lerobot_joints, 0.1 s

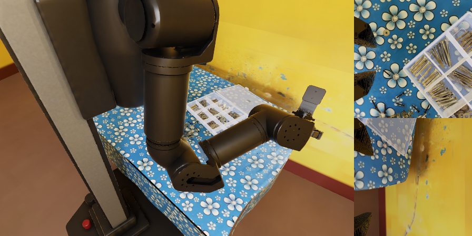R joints 7 -8 -18 -115 12 44 43, 488 -341 120, 78 21 -59, 28 -96 3, 92. L joints -56 45 -82 -109 128 65 68, 270 133 72, 0 -1 -100, -69 -72 1, 40. Camera -205 -534 697, 42 59 -69, 81 -58 0
{"right_j1.pos": 6.7, "right_j2.pos": -8.4, "right_j3.pos": -18.4, "right_j4.pos": -115.1, "right_j5.pos": 12.1, "right_j6.pos": 44.3, "right_j7.pos": 42.7, "right_grip.pos": 100, "left_j1.pos": -56.5, "left_j2.pos": 44.6, "left_j3.pos": -82.5, "left_j4.pos": -109.0, "left_j5.pos": 127.7, "left_j6.pos": 65.2, "left_j7.pos": 67.7, "left_grip.pos": 43}

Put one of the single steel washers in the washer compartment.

{"right_j1.pos": 6.7, "right_j2.pos": -8.4, "right_j3.pos": -18.4, "right_j4.pos": -115.1, "right_j5.pos": 12.1, "right_j6.pos": 44.3, "right_j7.pos": 42.7, "right_grip.pos": 100, "left_j1.pos": -56.2, "left_j2.pos": 45.5, "left_j3.pos": -81.0, "left_j4.pos": -105.0, "left_j5.pos": 122.6, "left_j6.pos": 67.7, "left_j7.pos": 61.8, "left_grip.pos": 28}
